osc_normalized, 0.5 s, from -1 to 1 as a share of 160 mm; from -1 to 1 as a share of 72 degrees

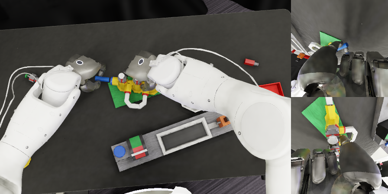R 522 2 69, 0 1 -100, -85 -53 0, 30, tips -49 -79 199, -47 -118 198, -28 -76 99, -8 -78 92, 10 -84 81. L 551 134 46, -2 -13 -99, 98 -22 1, 13, tips -40 89 195, -39 110 196, -19 77 101, 2 79 94, 19 86 84. Camera 241 7 956, 25 -2 -97, -10 -100 0

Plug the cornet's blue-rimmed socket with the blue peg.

[0.000, 0.000, 0.000, 0.000, 0.000, 0.000, 1.00, 0.000, 0.000, 0.000, 0.000, 0.000, 0.000, 0.000, 0.000, 0.000, 0.000, 0.000, 0.000, 0.000, 0.000, 0.000, -0.023, -0.033, -0.006, 0.000, 0.000, 0.000, 1.00, 0.000, 0.000, 0.000, 0.000, 0.000, 0.000, 0.000, 0.000, 0.000, 0.000, 0.000, 0.000, 0.000, 0.000, 0.000]
